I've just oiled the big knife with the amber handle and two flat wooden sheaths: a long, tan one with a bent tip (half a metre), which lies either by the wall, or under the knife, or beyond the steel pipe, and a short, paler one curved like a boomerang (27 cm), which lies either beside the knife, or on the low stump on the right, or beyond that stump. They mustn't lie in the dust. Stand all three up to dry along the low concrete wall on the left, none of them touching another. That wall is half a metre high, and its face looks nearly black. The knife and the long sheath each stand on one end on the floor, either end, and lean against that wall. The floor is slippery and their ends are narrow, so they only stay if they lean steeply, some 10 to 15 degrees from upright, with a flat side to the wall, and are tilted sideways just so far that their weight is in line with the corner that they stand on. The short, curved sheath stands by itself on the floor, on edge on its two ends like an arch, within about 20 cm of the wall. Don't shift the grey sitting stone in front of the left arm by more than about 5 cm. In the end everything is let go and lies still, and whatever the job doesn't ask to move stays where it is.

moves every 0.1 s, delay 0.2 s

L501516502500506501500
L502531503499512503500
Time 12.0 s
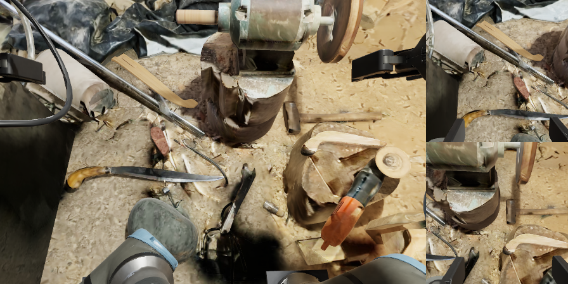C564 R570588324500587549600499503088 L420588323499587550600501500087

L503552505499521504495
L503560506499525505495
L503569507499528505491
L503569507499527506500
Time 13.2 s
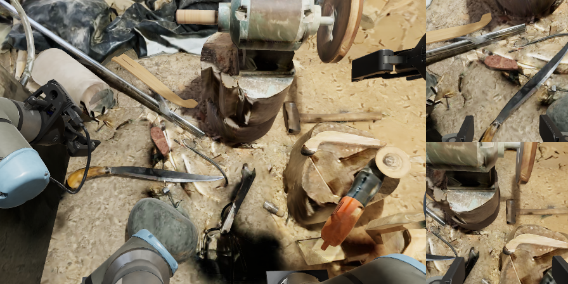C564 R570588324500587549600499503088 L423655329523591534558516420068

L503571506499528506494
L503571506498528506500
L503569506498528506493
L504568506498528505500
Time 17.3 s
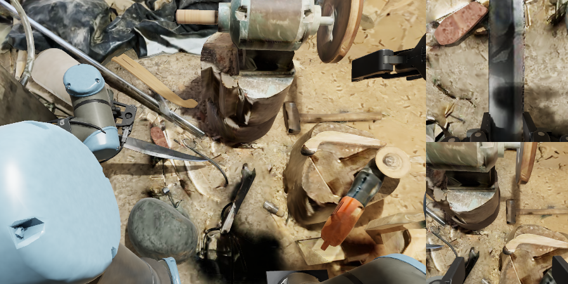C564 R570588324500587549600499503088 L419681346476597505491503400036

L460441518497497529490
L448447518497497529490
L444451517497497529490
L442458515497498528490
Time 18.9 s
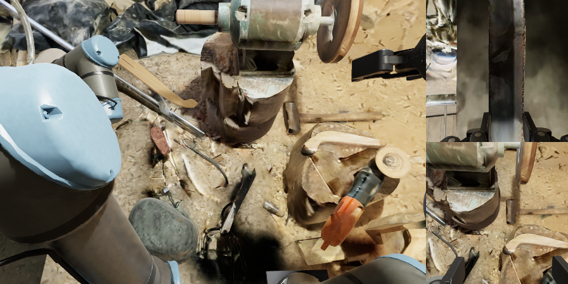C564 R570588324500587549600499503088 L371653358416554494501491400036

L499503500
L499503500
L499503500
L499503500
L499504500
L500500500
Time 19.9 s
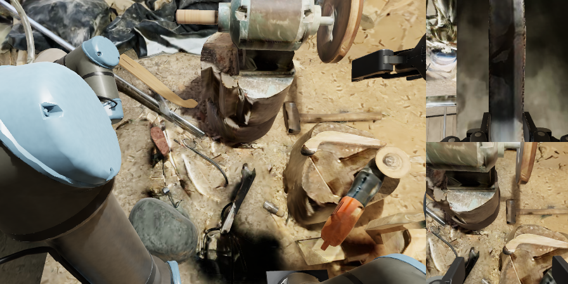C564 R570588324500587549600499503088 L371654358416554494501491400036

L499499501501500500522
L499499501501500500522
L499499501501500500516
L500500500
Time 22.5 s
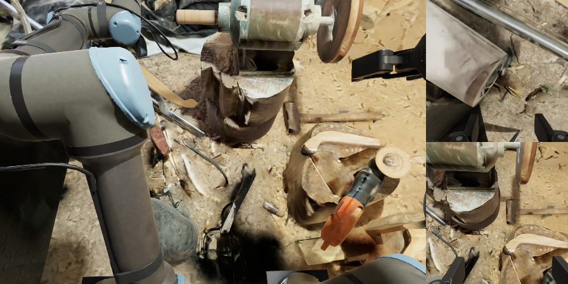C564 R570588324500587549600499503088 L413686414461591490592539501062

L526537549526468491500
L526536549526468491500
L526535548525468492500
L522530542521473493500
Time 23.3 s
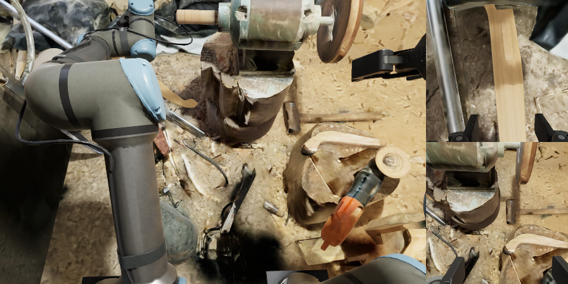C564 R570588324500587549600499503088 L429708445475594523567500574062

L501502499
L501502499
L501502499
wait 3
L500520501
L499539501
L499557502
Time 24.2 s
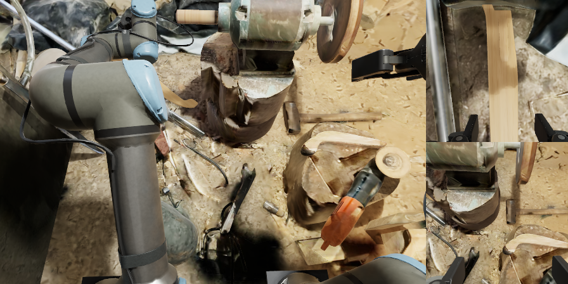C564 R570588324500587549600499503088 L429709445475594522567501574062

L499560503501499500500
L499553502
L499544502
L499527501
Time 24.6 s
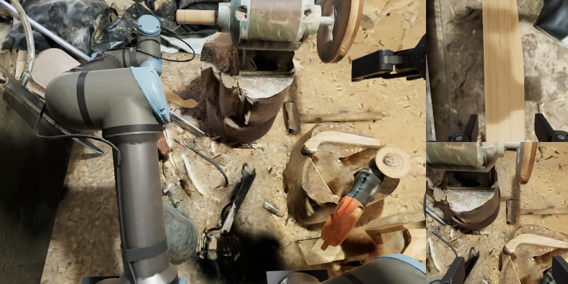C564 R570588324500587549600499503088 L429730445474594522567500575062

L499517502
L499505501500500500460
L499501501500500500460
L499499501500500500460
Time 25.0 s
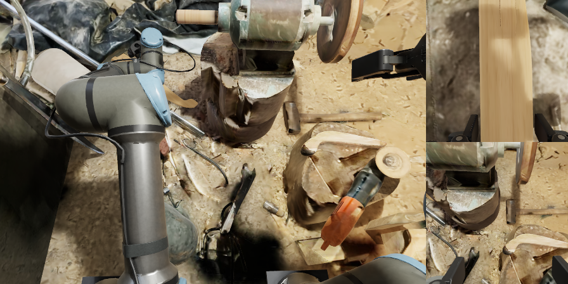C564 R570588324500587549600499503088 L429738445474594522567500575061

L499499501500500500460
L500499501500500500460
L500499501500500500460
hold
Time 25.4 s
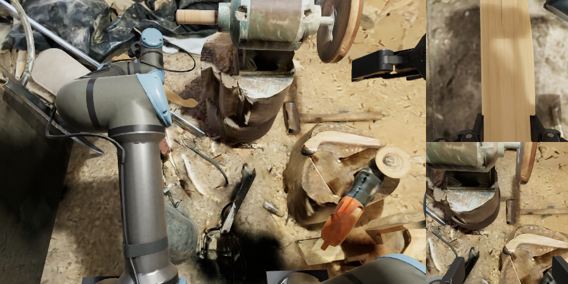C564 R570588324500587549600499503088 L429738445474594522567500575049

L501498495
L503497489
L503489483
L502481483
L495462487
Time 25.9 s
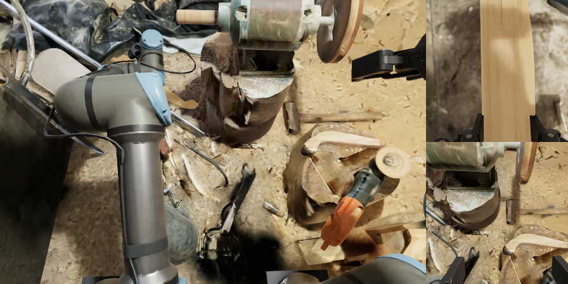C564 R570588324500587549600499503088 L430738441474594522567501575049

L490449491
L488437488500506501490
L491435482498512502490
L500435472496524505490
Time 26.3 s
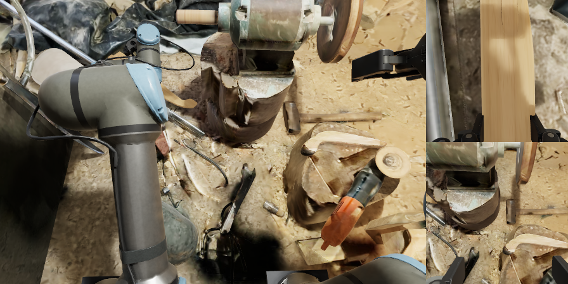C564 R570588324500587549600499503088 L427723436474594522568501574049

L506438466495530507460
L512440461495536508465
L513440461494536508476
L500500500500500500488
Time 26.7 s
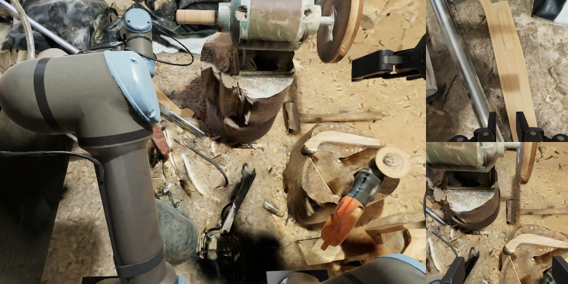C564 R570588324500587549600499503088 L429701424476594525588511546011

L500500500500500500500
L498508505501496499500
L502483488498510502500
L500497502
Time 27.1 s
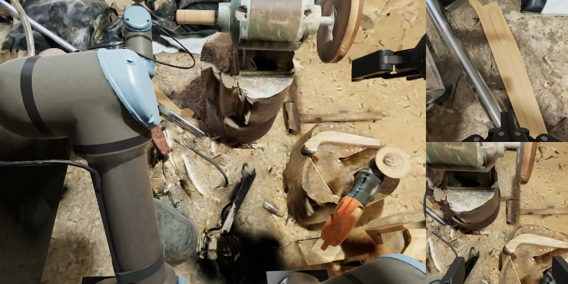C564 R570588324500587549600499503088 L430696420476594525593514535000

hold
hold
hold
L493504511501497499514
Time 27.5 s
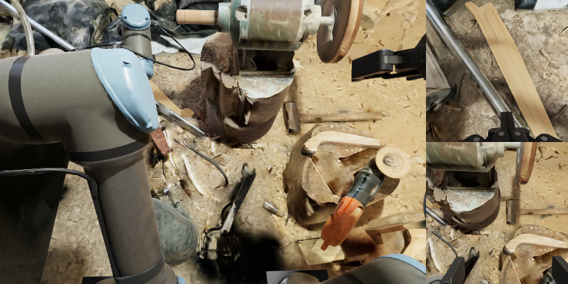C564 R570588324500587549600499503088 L430695420476594525593514535000

L487510521502494499507
L478518534503490498519
L474522538503488497507
L470524543503487497524
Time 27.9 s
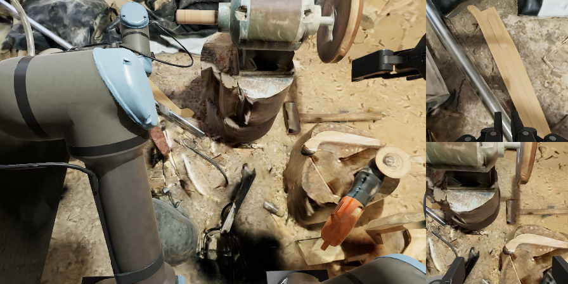C564 R570588324500587549600499503088 L427698427476594526590512541007

L471524543503487496513
L471525544503486497524
L470525544503486496513
L471525544502486497525
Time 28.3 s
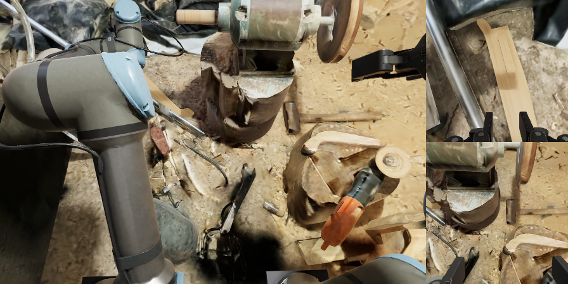C564 R570588324500587549600499503088 L416707443476594525583506556032

L471524543502487497514
L475521537502489497519
L478518530502490498507
L488510516501494499506
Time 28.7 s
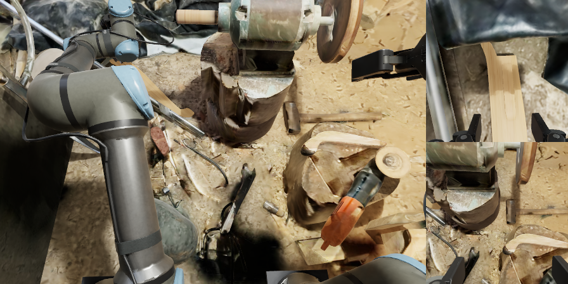C564 R570588324500587549600499503088 L406716458475594524572501569057

L495505507
hold
hold
hold
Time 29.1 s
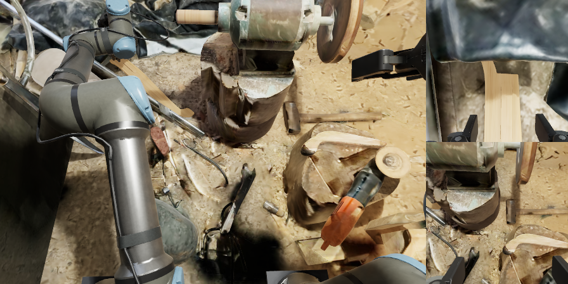C564 R570588324500587549600499503088 L403718462475594524569500573063

hold
L499511500
L499521500
L499530500
L499531500
L499527500
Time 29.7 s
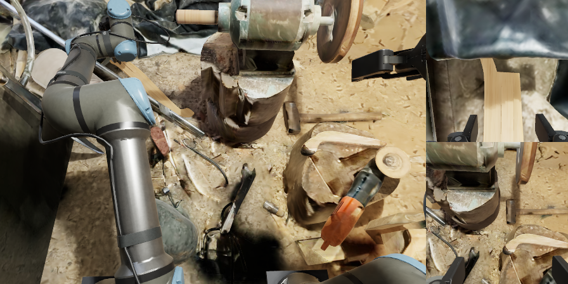C564 R570588324500587549600499503088 L403724462475594523569500573063

L499521500
L499515500
L499514501
L499512501
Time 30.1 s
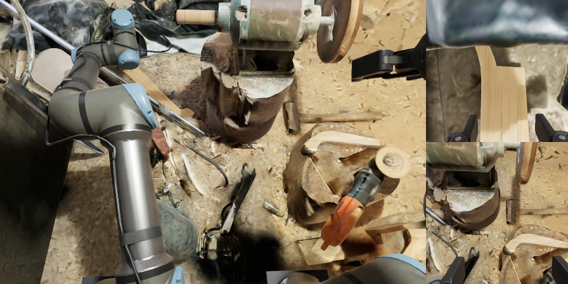C564 R570588324500587549600499503088 L403733462475594523569500573063

L499511501
L499506500501500500460
L499502500501500500460
L499500499500500500460
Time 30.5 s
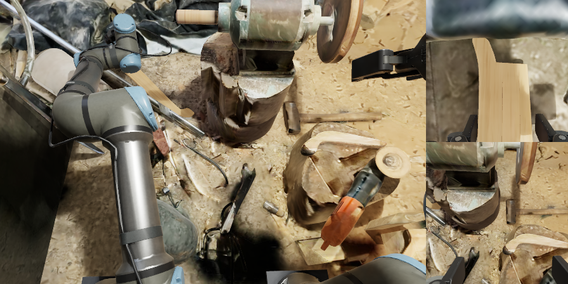C564 R570588324500587549600499503088 L403737462475594524569500573062

L500498500500500499460
L500497500500500499460
L500498501500500500460
L499498501
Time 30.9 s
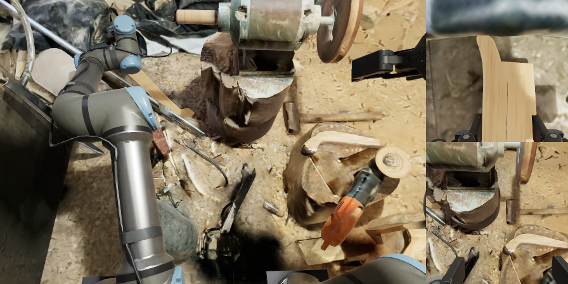C564 R570588324500587549600499503088 L403738462475594524569500573053

L499497501
hold
hold
hold
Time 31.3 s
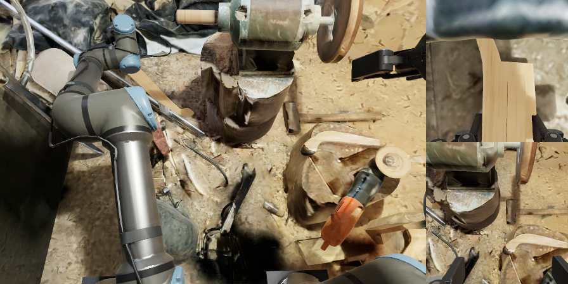C564 R570588324500587549600499503088 L403737462475594523568500573053

hold
L505499503
L508499506501501500490
L513499509
L514502509500502500490
L515501509500502500490
L512501508
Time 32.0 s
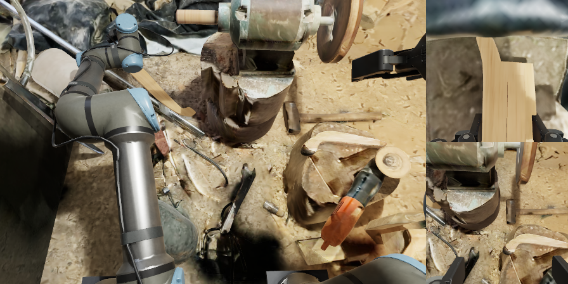C564 R570588324500587549600499503088 L407736465475594525569500572053

L507501504
L503501502
L500502499500501500514
L500501500500501500511
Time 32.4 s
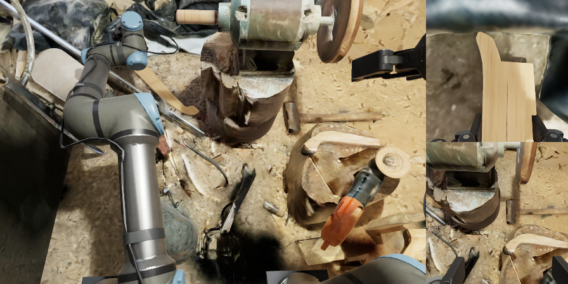C564 R570588324500587549600499503088 L410736467475594525570500571053

L500500500500501500511
L500496501500500500507
L509498490
L518498482
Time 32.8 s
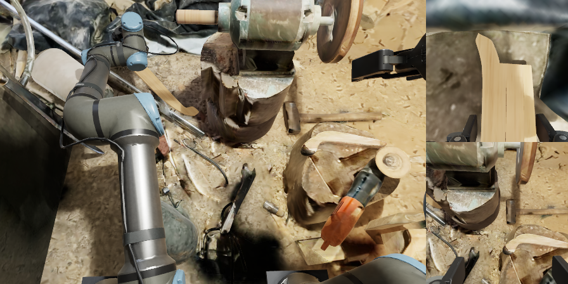C564 R570588324500587549600499503088 L410737466475594525571500570063

L529496472501501500500
L532496468501502500500
L535497464
L535497465500502500500
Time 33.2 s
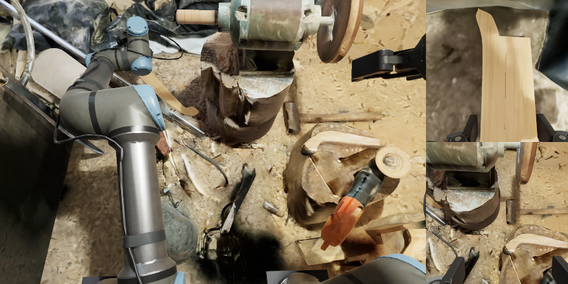C564 R570588324500587549600499503088 L418737457476594525572500569064

L531497469
L528498472500502500500
L520499480
L517500484
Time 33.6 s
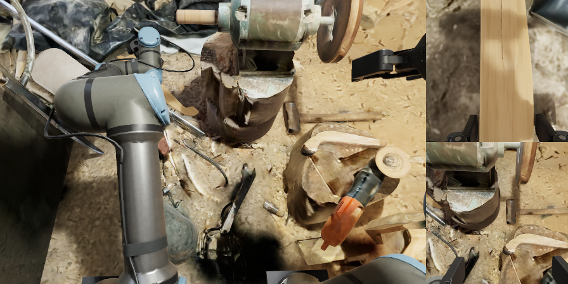C564 R570588324500587549600499503088 L430737445476594525573500568064

L508499493
L504498497
L499498501
L499498501
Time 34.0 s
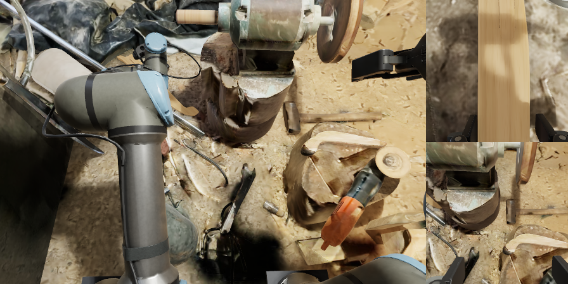C564 R570588324500587549600499503088 L434737441477594526574500567064

L499498501
L499498501
L499498501
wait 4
L499502499500501500500
L498503499500502500500
L499503498500502500460
L500502498500501499460
L501502498500500499460
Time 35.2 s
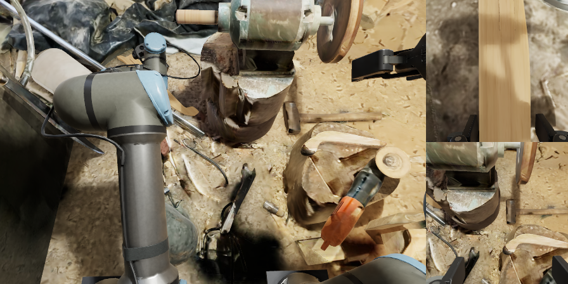C564 R570588324500587549600499503088 L434737441477594526575500566063

L501501500500500500460
L501501500500500500460
L501501500500501500460
L502502499
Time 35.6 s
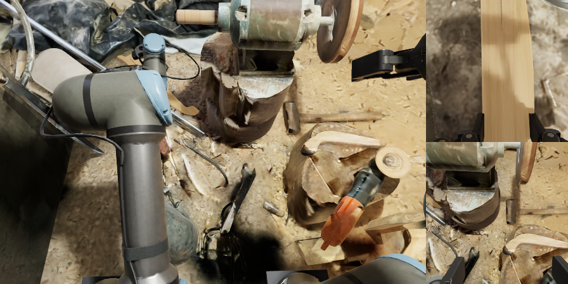C564 R570588324500587549600499503088 L433737441477594527575499566049

L501502499
L501502499
L501502499
hold
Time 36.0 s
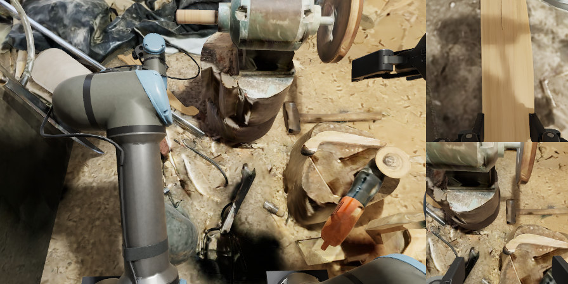C564 R570588324500587549600499503088 L434737441478594527575499566049

hold
L500501499499500500514
L500501499499500500510
L501503499499500500510
L501504499499500500505
L501504499
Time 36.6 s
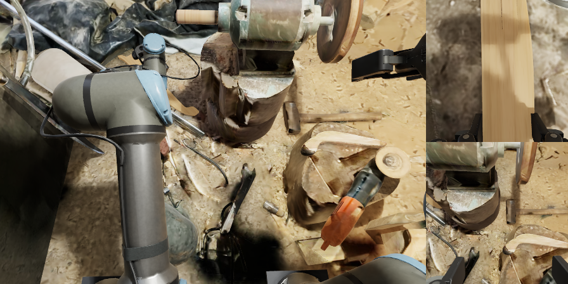C564 R570588324500587549600499503088 L434737441478594526575500566060

L501503499
L501501499500500500460
L501501499500500500460
L500500500500500500460
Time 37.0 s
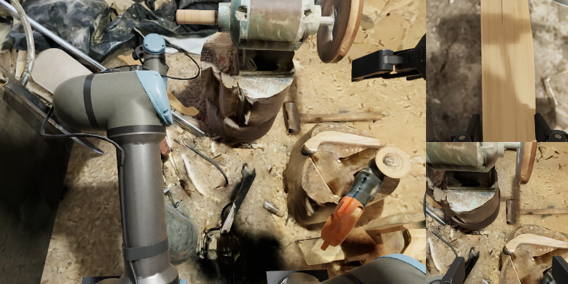C564 R570588324500587549600499503088 L434738441478594526575500566057

L500499499500500500460
L500499500500500500460
L500499500500500500460
hold
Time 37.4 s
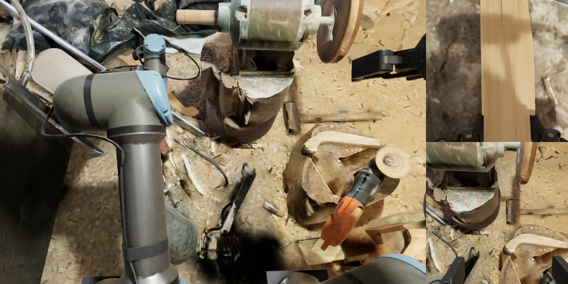C564 R570588324500587549600499503088 L434738441478594526575500566049

hold
L501493498499500499490
L502487496498500498490
L503477490495502495490
L502470485494503494490
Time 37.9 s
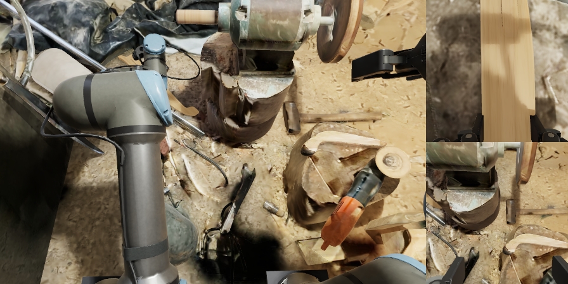C564 R570588324500587549600499503088 L435737440479595524576500565049

L503464476492505492490
L503462471492506492490
L503460463491509493490
L502459459492510494490
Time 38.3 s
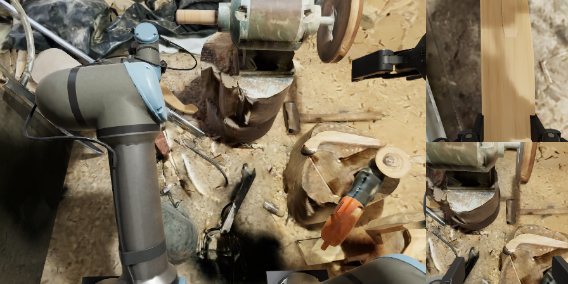C564 R570588324500587549600499503088 L436726432489598516579499561049

L502455456492512495490
L500451457493513494490
L500453461494514495490
L500458466495513496490
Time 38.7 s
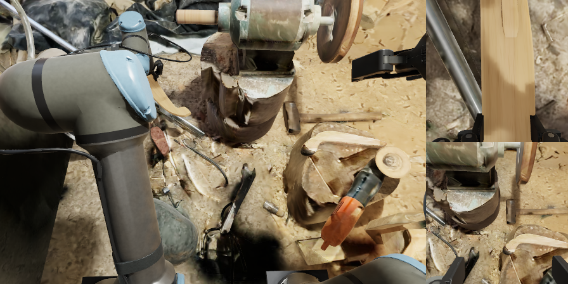C564 R570588324500587549600499503088 L437710417498600507587499549049

L500475481497508499490
L499488492499503500490
hold
hold
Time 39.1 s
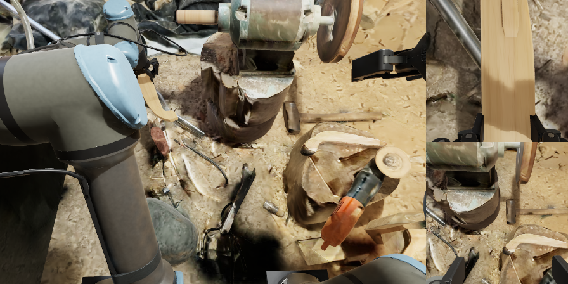C564 R570588324500587549600499503088 L437700408501600502592498539049

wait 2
L495490489497507502490
L490482478494515504490
L483471462490525506490
L479467455488529507490
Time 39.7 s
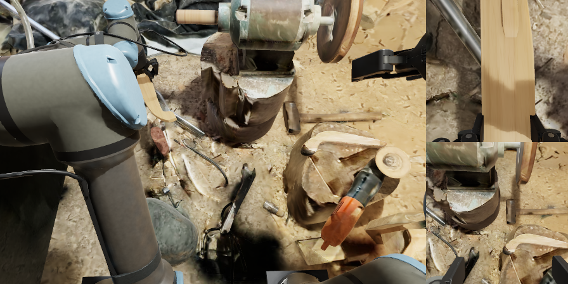C564 R570588324500587549600499503088 L436697405499600499595501532049

L477463450487532509490
L477463450487532509490
L477462450487532509490
L478462450487532508490
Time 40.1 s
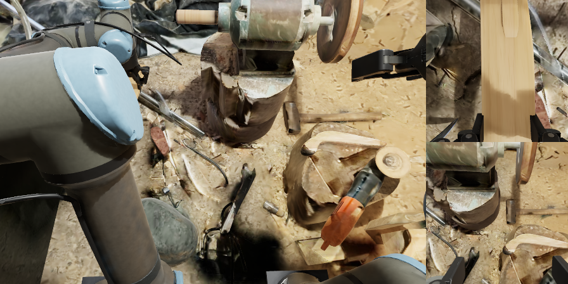C564 R570588324500587549600499503088 L428684388486598486599513493049

L476468450486532509490
L475474450485532509490
L472484451483531510490
L471490451482529511490
